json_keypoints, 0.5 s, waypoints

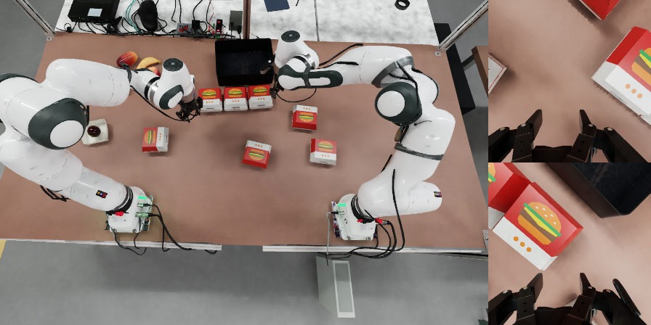R 566 -166 105, 0 -2 -100, 76 -65 1, 60. L 410 255 108, -3 0 -100, 68 -73 -2, 59. Camera -143 -2 1133, 30 0 -95, 3 -100 1
{"right": {"points": [566.1, -164.0, 224.8, 535.1, -140.1, 104.5, 596.0, -192.1, 105.2]}, "left": {"points": [413.5, 255.0, 227.9, 437.0, 226.3, 107.2, 383.5, 284.0, 108.7]}}

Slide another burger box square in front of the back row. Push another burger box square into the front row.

{"right": {"points": [543.6, -180.8, 233.7, 530.4, -146.5, 112.6, 559.3, -221.6, 114.9]}, "left": {"points": [349.7, 322.4, 234.2, 386.9, 308.7, 114.3, 313.3, 336.2, 114.1]}}
